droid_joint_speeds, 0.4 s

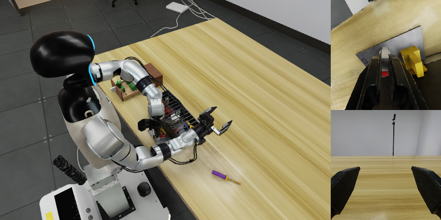R joints -23 -3 -5 31 5 -19 7, 437 -143 150, 98 9 17, 10 -100 -2, 78. L joints -76 17 -93 12 22 -31 -65, 212 -25 32, -1 0 -100, 38 92 -1, 8. Camera -16 -480 790, 33 56 -76, 86 -51 0

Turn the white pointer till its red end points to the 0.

[0.00, 0.00, 0.00, 0.00, 0.00, 0.00, 0.00, 0.00, -0.12, -0.11, -0.03, 0.20, 0.44, -0.68, 0.43, 1.00]
